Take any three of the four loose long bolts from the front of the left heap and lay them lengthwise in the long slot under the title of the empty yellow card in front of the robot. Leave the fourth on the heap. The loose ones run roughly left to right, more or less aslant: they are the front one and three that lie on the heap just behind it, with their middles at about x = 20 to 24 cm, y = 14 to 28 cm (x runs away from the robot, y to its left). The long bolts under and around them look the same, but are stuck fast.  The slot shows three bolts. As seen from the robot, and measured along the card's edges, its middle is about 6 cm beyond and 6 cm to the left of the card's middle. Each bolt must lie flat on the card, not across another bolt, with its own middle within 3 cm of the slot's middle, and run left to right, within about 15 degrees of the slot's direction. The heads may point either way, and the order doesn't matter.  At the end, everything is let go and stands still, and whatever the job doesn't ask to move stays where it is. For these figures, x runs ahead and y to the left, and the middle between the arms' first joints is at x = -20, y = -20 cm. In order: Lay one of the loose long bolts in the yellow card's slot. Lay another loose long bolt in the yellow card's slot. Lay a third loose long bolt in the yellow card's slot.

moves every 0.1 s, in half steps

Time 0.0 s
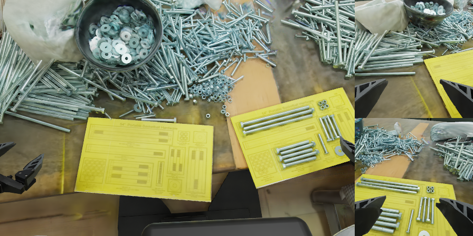C571 R609666295468557575592500539079e583643186 L408669286530560574593497464079e435639176

L498500504498506504500
L496500508498510507500
L492502516494522515500
L488504524490532520500
L483504535488542527460e387446539
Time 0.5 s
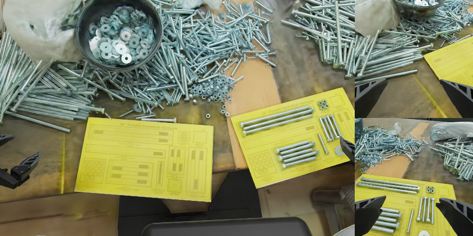C571 R609666295468557575592500539079e583643186 L405669290535568564585506447072e423634181

L480508540485548531460e377430552
L473516545482554536460
L469522548480558540480
L468522554480560540492
L466526555480562540500e415384623
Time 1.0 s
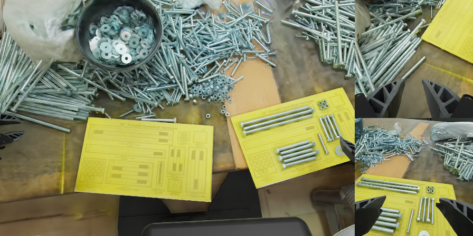C571 R609666295468557575592500539079e583643186 L398673303534588533542518411025e395613204

L467530552480560540500e434364632
L465536546478558541500
L468538534480554540500
L468538521480550537500
L479540508483542530500
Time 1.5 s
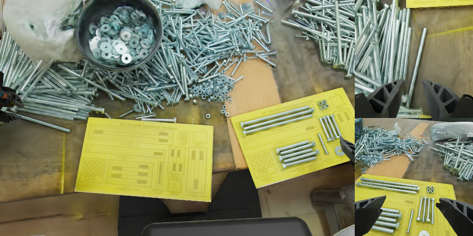C571 R609666295468557575592500539079e583643186 L392680314511599508488509401025e389581237

L485536506485536526500
L494526499489526518500
L497516500494516512500
L500510497496508505500
L500506497
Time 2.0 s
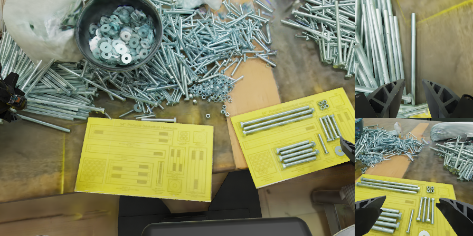C571 R609666295468557575592500539079e583643186 L390684315500600500471500404025e393577248

hold
hold
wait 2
L500514500500498500500
L498526501
L497544500
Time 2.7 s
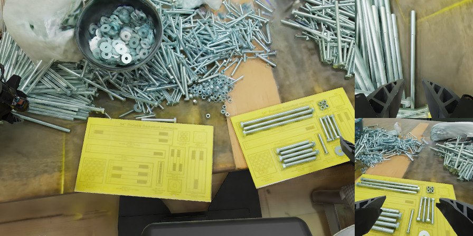C571 R609666295468557575592500539079e583643186 L390688315500600500472500404025e393578250

L497554502500498500500
L499554498
L499546498
L502532499
L502522499
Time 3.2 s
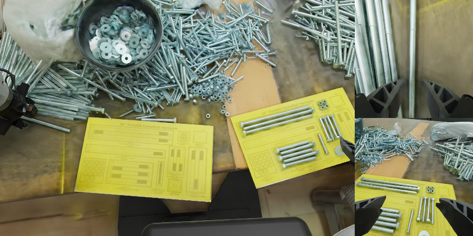C571 R609666295468557575592500539079e583643186 L389700315500600500472500404025e395581255

L501514502
L501510502
L501504502500500500476
L501500502500500500476
L502498503502500499490
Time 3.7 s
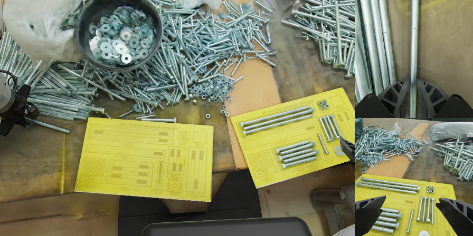C571 R609666295468557575592500539079e583643186 L389701315500600500472500404008e396582257

L502500503502500499493
L501500502500500500493e505494506
L501498502500500500493e506494508
hold
hold
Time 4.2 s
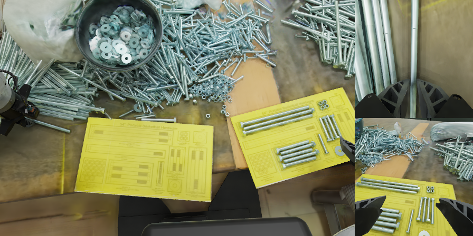C571 R609666295468557575592500539079e583643186 L390701315500600500472500404008e396581257

hold
L510494493
L518490484
L545482474499498498493
L568478467499496498493
L599478469500494497493
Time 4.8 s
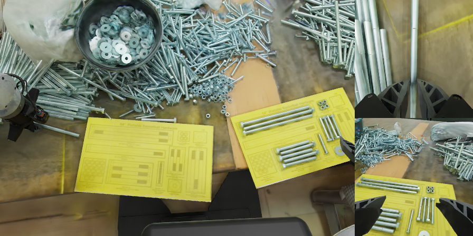C571 R609666295468557575592500539079e583643186 L400698310500600500475500403008e394579252

L615480470500492497493
L626480471500492497493
L626480476500492497493
L627482480500492497493
L626486481499490498493
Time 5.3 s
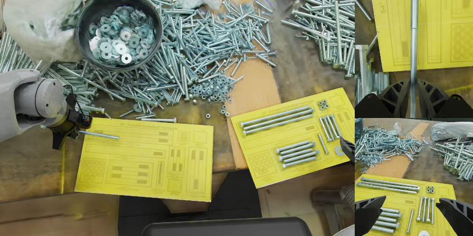C571 R609666295468557575592500539079e583643186 L431693304501600500486501401008e395576254

L626490478498492497493
L626490478499494498493e524516549
L610496480499496498493e527520550
L600500483499498496493
L563508488
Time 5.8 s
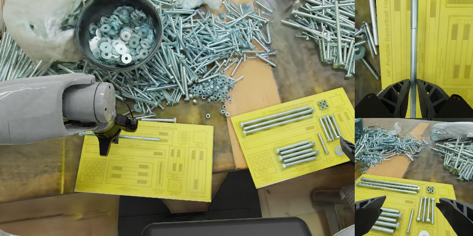C571 R609666295468557575592500539079e583643186 L458691300503600500492501400008e402579265

L540512490
L516510495e520492523
L506504498e515488516
L496502501
hold
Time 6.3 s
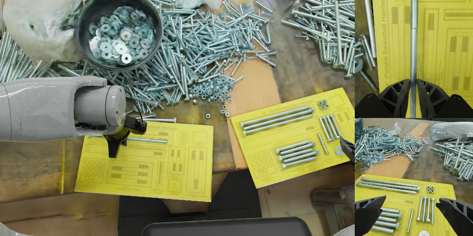C571 R609666295468557575592500539079e583643186 L462693299504600500491500400008e405579269

hold
hold
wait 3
L497508502
L494518502
L496528498
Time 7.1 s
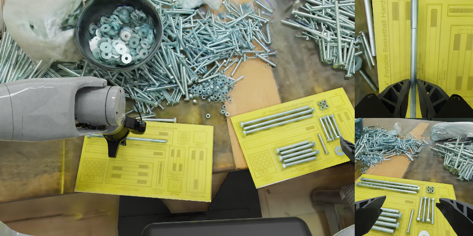C571 R609666295468557575592500539079e583643186 L461695300503600500492501400008e405579270

L498530497e521496522
L500524497e524490522
L496514501
L499508498498500501514
L500504497498500501508
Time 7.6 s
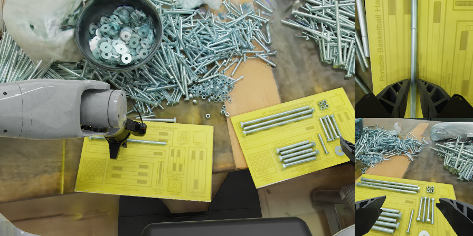C571 R609666295468557575592500539079e583643186 L461699300503600500491500400014e408579273

L500502497500500500505e510490507
Le509490506
hold
hold
hold
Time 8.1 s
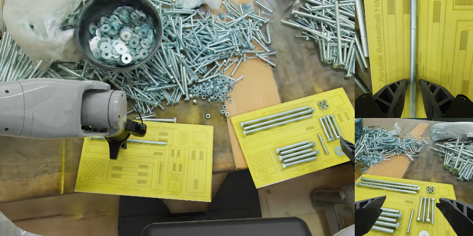C571 R609666295468557575592500539079e583643186 L461699300503600500491500400017e409577273

L497488500
L492474503
L462460516
L438452527
L407456539501500502500
